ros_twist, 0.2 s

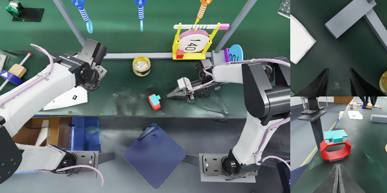R 270 -87 49, -24 94 -24, 97 25 2, 0. L 328 224 95, 33 17 -93, 77 -62 17, 30. Camera 55 3 715, 30 2 -95, 2 -100 -2

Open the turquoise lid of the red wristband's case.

right_twist: {linear: {x: -0.003, y: 0.012, z: -0.004}, angular: {x: -0.01, y: 0.02, z: -0.01}}
right_gripper: {position: 0.000}
left_twist: {linear: {x: -0.080, y: 0.224, z: -0.082}, angular: {x: -0.31, y: 0.52, z: 0.49}}
left_gripper: {position: 0.030}
